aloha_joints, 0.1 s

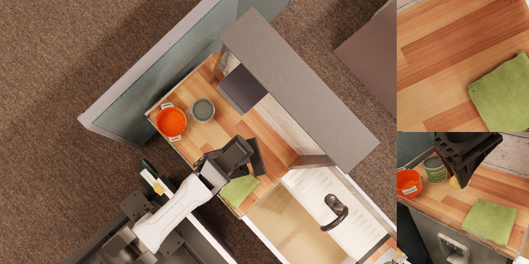R joints 0 78 53 -48 5 25, 243 2 101, 29 -10 -95, -43 -90 -4, 29. Camera 217 50 1449, 4 4 -100, 74 -68 0
[-0.004, 1.357, 0.918, -0.840, 0.095, 0.439, 0.40]

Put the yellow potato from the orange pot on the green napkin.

[-0.127, 1.369, 0.888, -0.741, 0.126, 0.352, 0.00]
